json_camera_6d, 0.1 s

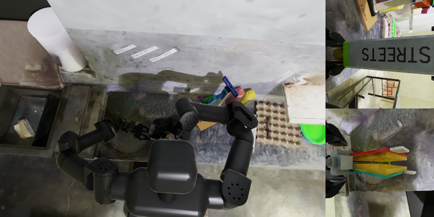R -52 112 1017, -50 16 85, -28 90 -33, 63. L -61 170 1175, 93 34 16, -27 90 -33, 25. Camera 1284, 1 -34 -94
{"right": {"position": [-0.052, 0.112, 1.017], "rotation": [0.821, 0.405, 0.403, -0.281, 0.900, -0.334], "gripper": 0.063}, "left": {"position": [-0.061, 0.170, 1.175], "rotation": [0.259, -0.265, -0.929, -0.274, 0.902, -0.334], "gripper": 0.025}}

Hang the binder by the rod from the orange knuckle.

{"right": {"position": [-0.044, 0.110, 1.004], "rotation": [0.823, 0.404, 0.399, -0.278, 0.899, -0.337], "gripper": 0.063}, "left": {"position": [-0.062, 0.170, 1.176], "rotation": [0.259, -0.265, -0.929, -0.271, 0.903, -0.333], "gripper": 0.000}}
